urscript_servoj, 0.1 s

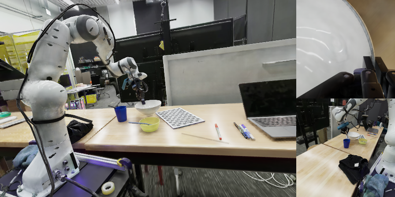R joints -16 24 9 -105 -29 109 53, 543 -174 98, -33 -36 -87, 64 59 -49, 7. Camera -380 -594 367, 90 37 -23, 35 -93 -12
servoj([-0.2856, 0.4223, 0.1575, -1.8279, -0.5072, 1.8971, 0.9260])
rq_move(235)

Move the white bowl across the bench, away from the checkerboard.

servoj([-0.2875, 0.3718, 0.1662, -1.8076, -0.4674, 1.8203, 0.8743])
rq_move(255)
